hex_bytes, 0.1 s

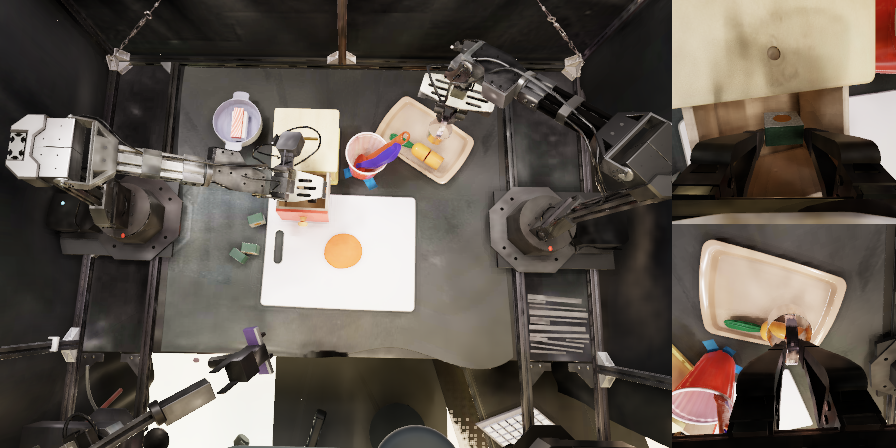R 238 886 416, 1 100 -2, 94 -2 -33, 10. L -70 950 261, 33 93 18, 94 -31 -14, 36. Camera 1019, -1 98 20, 100 1 0

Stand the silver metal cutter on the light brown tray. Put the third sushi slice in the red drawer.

8347E68577FC7FC7E6FFF800800800800800800FFF
